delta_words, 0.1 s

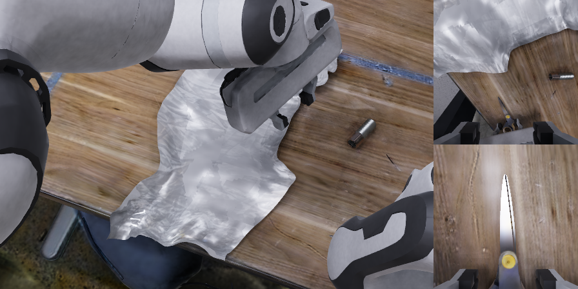R 280 851 260, 0 100 0, 44 0 90, 50. L 112 673 420, 30 90 -30, 71 0 70, 45. Camera 889, 0 88 47, 100 0 0

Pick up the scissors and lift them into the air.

R left 2 down 18 away 3 tipaway 0 open 1 L left 1 up 1 near 1 tipaway 0 close 1
